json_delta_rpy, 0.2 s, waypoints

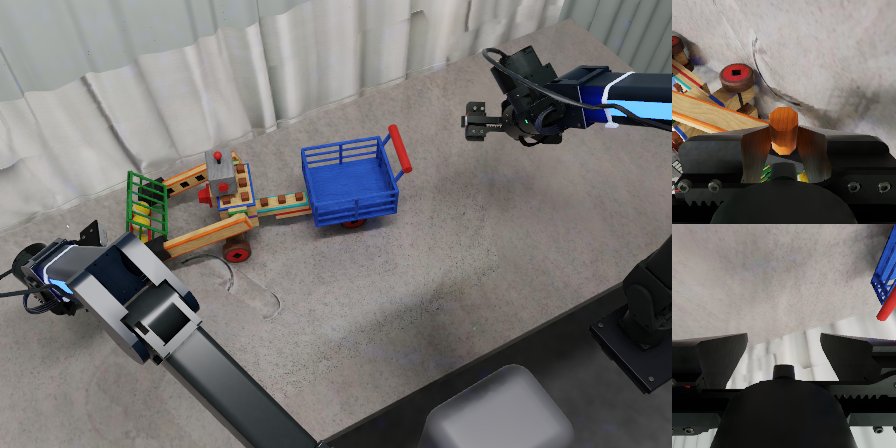R 367 -273 236, 55 -24 -80, 49 87 7, 78. L 503 324 87, 32 -67 -67, 24 74 -63, 22. Camera -169 354 1037, 51 -29 -81, -51 -86 -1

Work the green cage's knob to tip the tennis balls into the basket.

{"right": {"position": {"x": 0.1, "y": -0.2, "z": -0.1}, "rotation": {"roll": 0.0, "pitch": -0.1, "yaw": 0.0}, "grip": 0.94}, "left": {"position": {"x": -4.2, "y": -1.1, "z": -2.0}, "rotation": {"roll": -0.5, "pitch": 1.1, "yaw": -0.6}, "grip": 0.00}}
